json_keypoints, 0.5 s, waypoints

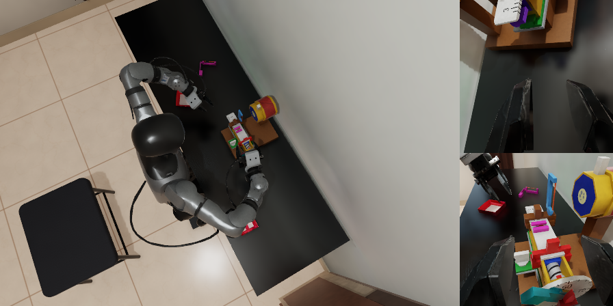R 289 -44 182, 18 96 -21, 98 -19 2, 58. L 236 194 120, 46 -60 -66, -88 -17 -45, 30. Camera 87 -322 1257, 12 25 -96, 90 -44 0
{"right": {"points": [266.8, -159.2, 207.3, 250.4, -36.7, 181.4, 327.4, -51.3, 182.6]}, "left": {"points": [180.8, 265.7, 199.6, 213.7, 189.8, 109.2, 257.3, 198.5, 131.4]}}

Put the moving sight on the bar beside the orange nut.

{"right": {"points": [262.6, -160.1, 202.9, 245.1, -37.5, 177.9, 323.3, -52.0, 178.3]}, "left": {"points": [193.6, 280.4, 205.4, 223.9, 221.9, 102.3, 266.4, 224.6, 124.4]}}
